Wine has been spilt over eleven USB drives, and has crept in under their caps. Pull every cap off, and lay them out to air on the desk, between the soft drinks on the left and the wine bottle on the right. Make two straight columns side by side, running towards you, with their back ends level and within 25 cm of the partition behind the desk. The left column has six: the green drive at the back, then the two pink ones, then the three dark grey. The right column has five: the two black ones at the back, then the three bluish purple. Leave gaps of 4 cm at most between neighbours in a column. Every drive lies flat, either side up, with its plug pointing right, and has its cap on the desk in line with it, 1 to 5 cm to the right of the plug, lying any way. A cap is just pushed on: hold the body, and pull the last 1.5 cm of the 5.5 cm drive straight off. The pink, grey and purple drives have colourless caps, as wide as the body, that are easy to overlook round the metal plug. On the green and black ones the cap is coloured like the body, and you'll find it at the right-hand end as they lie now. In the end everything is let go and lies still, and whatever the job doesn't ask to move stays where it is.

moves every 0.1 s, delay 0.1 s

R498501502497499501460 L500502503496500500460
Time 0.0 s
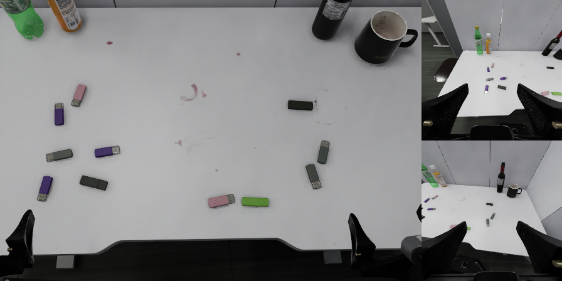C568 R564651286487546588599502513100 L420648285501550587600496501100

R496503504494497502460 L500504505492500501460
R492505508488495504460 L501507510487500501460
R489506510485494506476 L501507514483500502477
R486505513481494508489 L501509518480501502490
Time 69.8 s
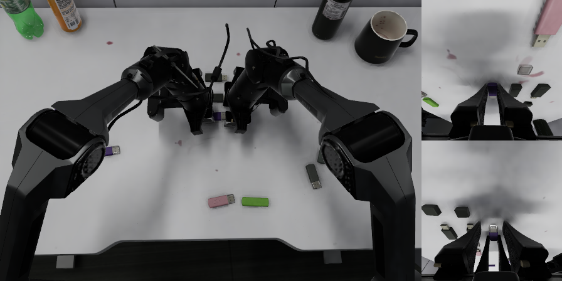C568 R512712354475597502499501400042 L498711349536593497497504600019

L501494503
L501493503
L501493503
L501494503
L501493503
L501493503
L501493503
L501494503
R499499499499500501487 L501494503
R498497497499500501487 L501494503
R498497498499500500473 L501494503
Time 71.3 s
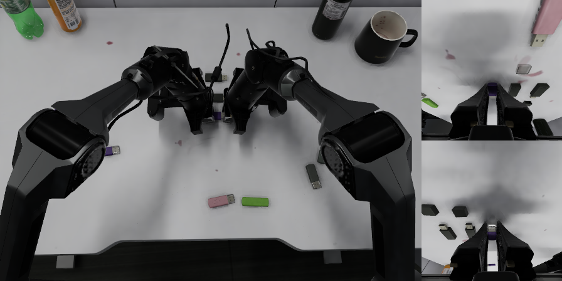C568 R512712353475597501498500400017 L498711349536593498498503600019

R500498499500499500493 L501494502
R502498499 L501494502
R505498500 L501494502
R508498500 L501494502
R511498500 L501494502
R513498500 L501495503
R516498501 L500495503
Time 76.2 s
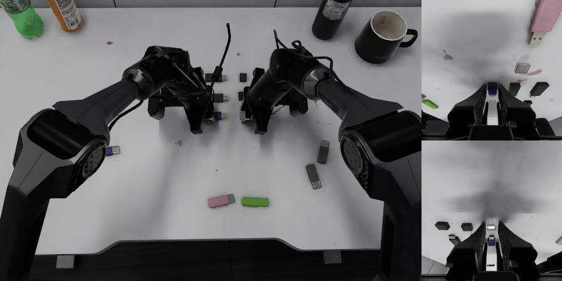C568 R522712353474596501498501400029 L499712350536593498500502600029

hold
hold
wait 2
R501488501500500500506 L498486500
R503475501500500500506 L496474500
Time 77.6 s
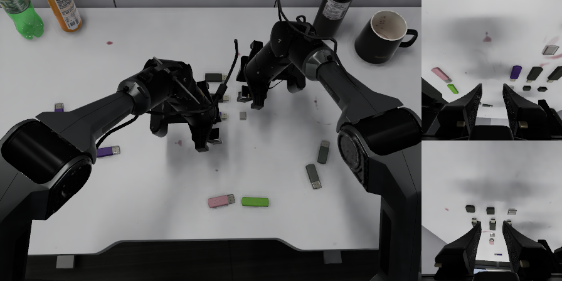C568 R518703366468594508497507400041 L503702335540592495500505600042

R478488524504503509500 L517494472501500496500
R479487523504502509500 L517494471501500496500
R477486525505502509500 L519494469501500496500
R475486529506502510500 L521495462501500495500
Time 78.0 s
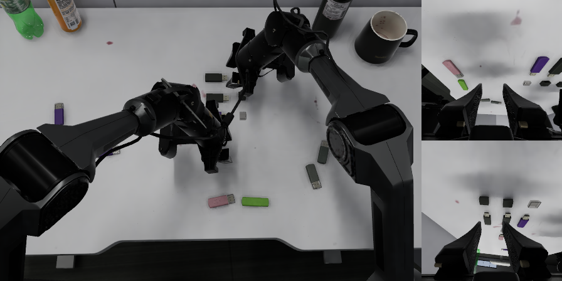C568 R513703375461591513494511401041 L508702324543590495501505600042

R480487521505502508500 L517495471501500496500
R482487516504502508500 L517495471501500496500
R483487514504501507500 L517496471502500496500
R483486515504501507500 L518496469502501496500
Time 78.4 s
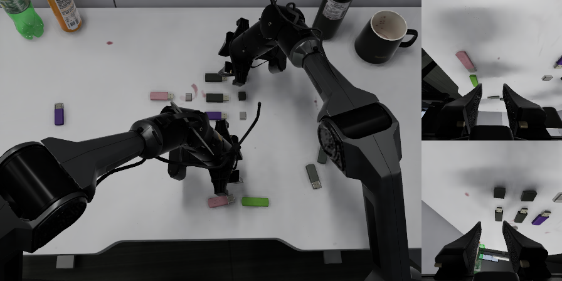C568 R508702382456588517492515402041 L514702314546589495502504600042

R486486512503501506500 L514496475501501496500
R488487507502501505500 L512498480501500496500
R491488503501501504500 L510500483501500497500
R492488501501501504500 L509500485502501497500
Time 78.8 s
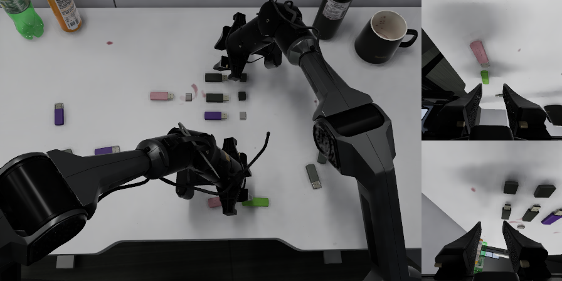C568 R506702385454587520491518402041 L518703306549587495502504600042

R492487501501501504500 L508500486
R492488501501501504500 L506499491
R493488500501501503500 L504500494
R493488500501500503500 L503502497
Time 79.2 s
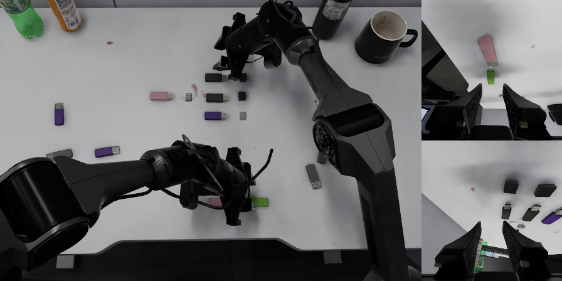C568 R506702385454586520491517402041 L520705302550586496503503600042

R493488500501500503500 L502505497
R493488500501501503500 L501507497
R493488500501501503500 L501509496
R493488500500501503500 L500507497
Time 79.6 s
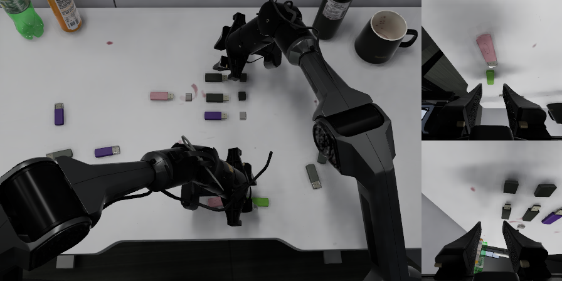C568 R506702385454586520491517402041 L520706302551586497502502600042

R493488500501500503500 L500504497
R493488500501500503500 L501502497
R493487501501501503500 L500502497
R493488501501501503500 L500502497
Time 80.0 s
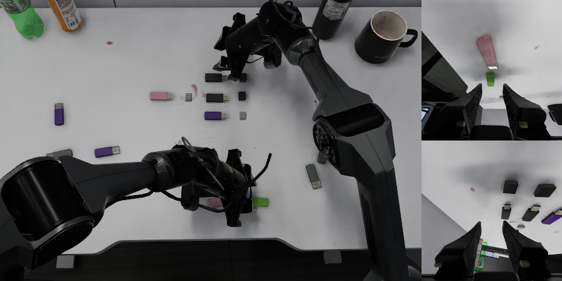C568 R506702385454586520491517402041 L520707302551586497503502600042

R493488501501501503500 L500501497
R493487501501500503500 L500501497
R493488501501500503500 L500502497
R493488501501500503500 L500501497
R493488501501501503500 L500501497
R493487501501501504500 L500502497
R493488501501501503500 L500501497
R493488501501501503500 L500501497
R493488501501501503500 L500507496
R493488501501500503500 L499511495
R493488501501500503500 L499513495500502501500
R493488501501500503500 L499512496
R493488501501501503500 L500511496
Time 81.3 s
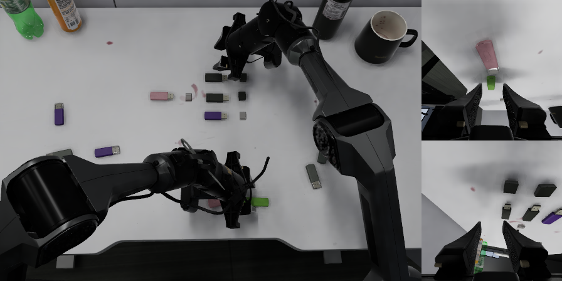C568 R506702385454586520490517402041 L520709302551586497503502600042

R493488501501501503500 L500509497
R493489501501501503500 L500508497
R493489501501500503500 L500506497500501500490
R494489501501500503500 L500505497500501500490
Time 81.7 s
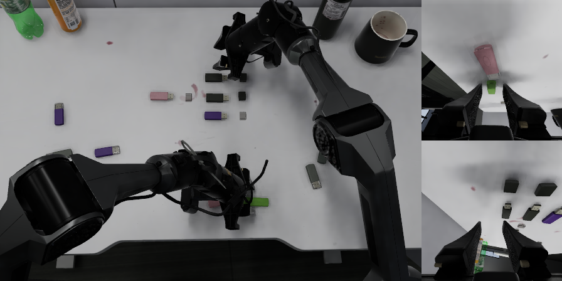C568 R506702385453586520490517402041 L520712302551586496504502600039

R494490501 L500502497500501501487
R494491500 L499500498500500501491
R494491500 L499500498500500501481
R495491501 L499500498500501501485
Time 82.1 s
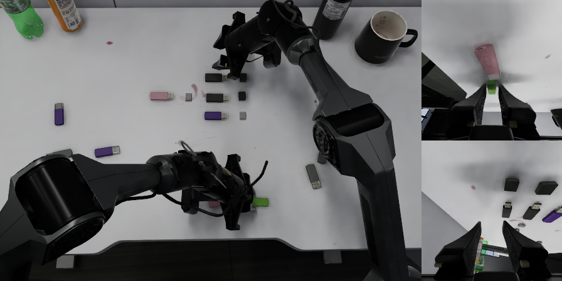C568 R506702385453586520490517402041 L520712302551586496503502600021

R495491500 L500500498500501501492
R495491500 L500500498500501501492
R495491501 L500500498500501500492
R495491500
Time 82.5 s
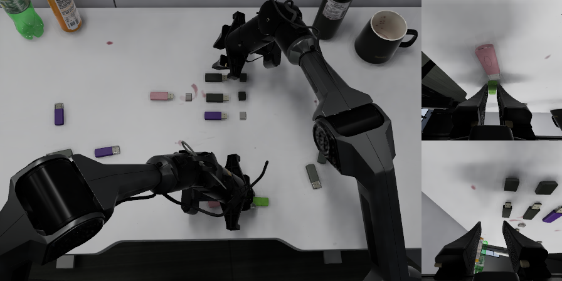C568 R506702385453586520490517402041 L520712302551586496503503600018

R495491500
R495491501 L499501498
R495491500 L499501498
R495491500
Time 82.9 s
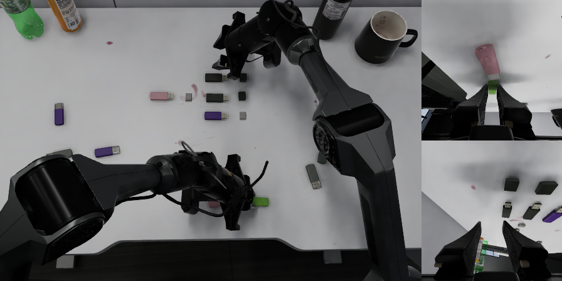C568 R506702385453586520490517402041 L520712302551586496503502600017

R495491501
R495491500
R495491500
R495491501
R495491500
R495491500
R495491500
R495491500
R495491500 L500487499
R495492500 L500475499
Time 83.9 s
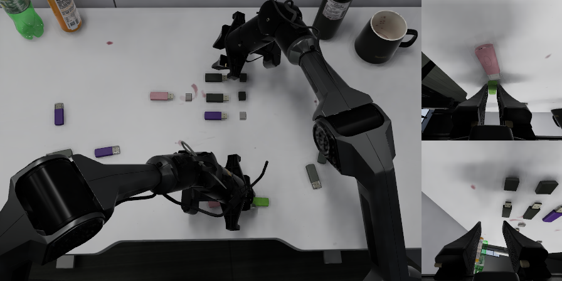C568 R505701385452586520490517402041 L520712301551586496503502600017

R496492501 L495468508
R497494501 L491465516500500500490
R498494501 L485473528501498500490
R498495501 L481480537502497500490
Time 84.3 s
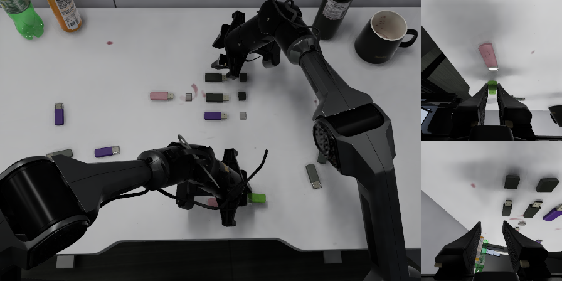C568 R505701385452585520490517402041 L517705303550587495504503600017

R498495500 L482486535
R498494500 L482488535502499500490
R498495500 L481489537502499500490
R498495500 L479489539
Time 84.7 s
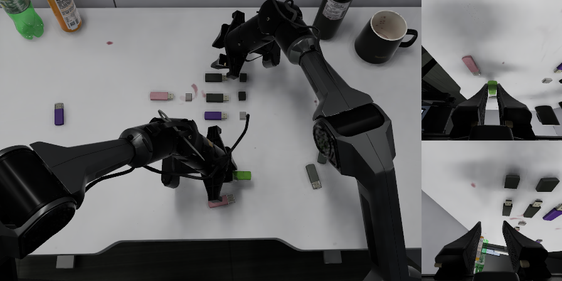C568 R505701385452585520489517402041 L510703314549587498499503600017

R498496500 L485492529
R498496500 L484494528502500500490
R498496500 L482496531
R498496500 L479495536502500500490
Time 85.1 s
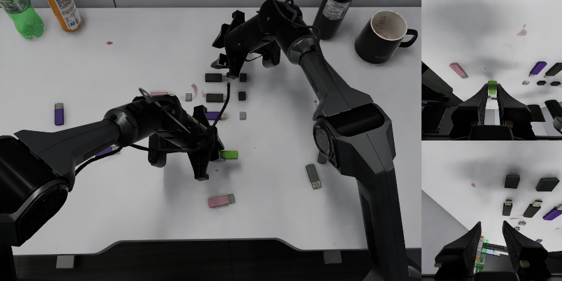C568 R505701385452585520489517402041 L503701324549587500497502600017

R498496500 L484495530
R498496500 L484495529503500500490
R498496500 L482496531
R498496500 L479496536503501499490
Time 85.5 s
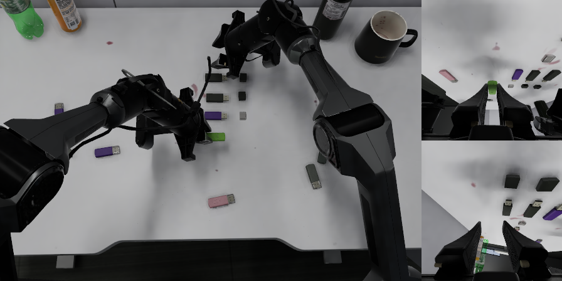C568 R505701385452585520489517402041 L497701334549587502495501600017

R498496500 L483496529
R498496500 L483495529503501500490
R498496500 L482494532503501499490
R498496500 L478494537504502499490
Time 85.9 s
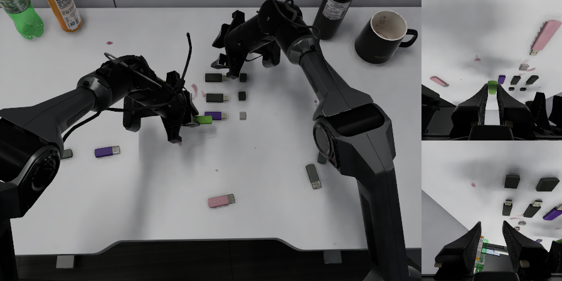C568 R505701385452585520489517402041 L490701343549587504495499600017

R498496500 L482495529504501500490
R499497501 L482495529504502500490
L481495531504502500490
L478495536505503500490
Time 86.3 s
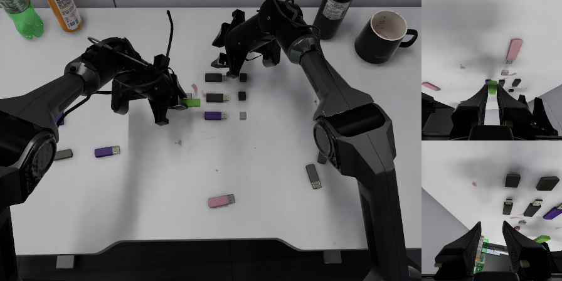C568 R505700386451585521489518402041 L484701353550586506495496600017

L481495529505502500490
R494501498 L481496529505502500490
R488504495500499500500 L479497532506503500490
R484505494500498500500 L479498534506503500490
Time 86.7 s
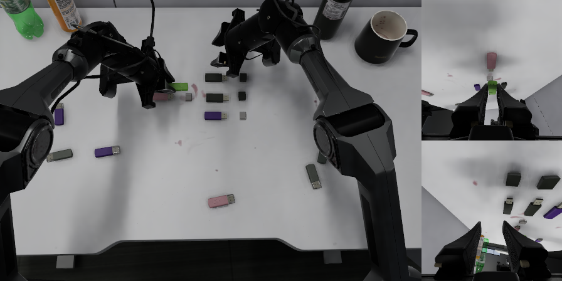C568 R505699386451585521489518402041 L477701363551586509496492600017

R474510489500496499500 L479501531506503500490
R466514487500495499500 L483505526505503500490
R465517487500495499500 L487507520504503501490
R467519490500496499500 L493510513503502500490
